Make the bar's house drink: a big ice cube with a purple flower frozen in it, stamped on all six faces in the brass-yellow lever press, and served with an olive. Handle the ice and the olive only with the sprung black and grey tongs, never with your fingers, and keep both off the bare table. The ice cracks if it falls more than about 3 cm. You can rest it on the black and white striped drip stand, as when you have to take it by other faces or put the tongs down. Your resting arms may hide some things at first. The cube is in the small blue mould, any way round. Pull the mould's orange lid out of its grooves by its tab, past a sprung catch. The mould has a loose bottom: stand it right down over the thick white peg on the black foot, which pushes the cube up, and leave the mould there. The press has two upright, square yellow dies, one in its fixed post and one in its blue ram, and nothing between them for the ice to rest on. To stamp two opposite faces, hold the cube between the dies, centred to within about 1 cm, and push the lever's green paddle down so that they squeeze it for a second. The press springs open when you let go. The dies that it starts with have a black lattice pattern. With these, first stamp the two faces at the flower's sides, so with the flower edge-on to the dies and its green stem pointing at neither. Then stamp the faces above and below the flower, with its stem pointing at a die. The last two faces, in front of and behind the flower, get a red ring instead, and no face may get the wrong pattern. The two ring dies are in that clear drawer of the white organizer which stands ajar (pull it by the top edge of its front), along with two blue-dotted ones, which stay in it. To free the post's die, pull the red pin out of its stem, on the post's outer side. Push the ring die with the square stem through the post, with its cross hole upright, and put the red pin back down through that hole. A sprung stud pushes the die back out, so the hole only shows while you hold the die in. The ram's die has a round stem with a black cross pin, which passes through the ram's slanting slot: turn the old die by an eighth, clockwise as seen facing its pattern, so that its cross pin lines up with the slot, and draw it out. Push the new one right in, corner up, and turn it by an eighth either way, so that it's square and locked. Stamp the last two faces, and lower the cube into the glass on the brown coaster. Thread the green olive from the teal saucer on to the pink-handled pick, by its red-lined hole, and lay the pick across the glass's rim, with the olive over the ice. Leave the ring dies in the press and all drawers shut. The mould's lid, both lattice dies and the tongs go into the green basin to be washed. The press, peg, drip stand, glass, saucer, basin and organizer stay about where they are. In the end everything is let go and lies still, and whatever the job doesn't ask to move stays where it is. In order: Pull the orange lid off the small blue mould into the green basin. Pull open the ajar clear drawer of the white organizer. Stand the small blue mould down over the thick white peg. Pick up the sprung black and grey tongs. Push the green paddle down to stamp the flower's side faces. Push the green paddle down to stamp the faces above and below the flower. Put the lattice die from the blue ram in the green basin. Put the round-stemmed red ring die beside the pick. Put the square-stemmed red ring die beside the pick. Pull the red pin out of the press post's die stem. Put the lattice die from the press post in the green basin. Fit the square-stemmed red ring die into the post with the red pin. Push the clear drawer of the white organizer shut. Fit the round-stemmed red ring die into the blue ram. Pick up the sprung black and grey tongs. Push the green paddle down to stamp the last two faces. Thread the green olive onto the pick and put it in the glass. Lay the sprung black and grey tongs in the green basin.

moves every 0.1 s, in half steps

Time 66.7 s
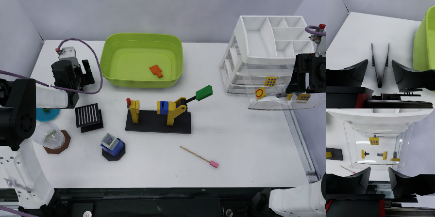C561 R605618335499586551600499503059 L413668386481539590598500521080

L502500514507502501500
L503500514507502501500
L503500512506502500500
L503504512506502500500
L504504509
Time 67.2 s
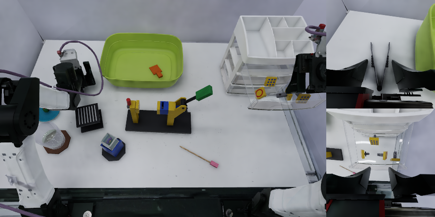C561 R605618335499586551600499503059 L412671387481538591598500521080

L503504507
L503504507
L503506507
L502506506
L502502506
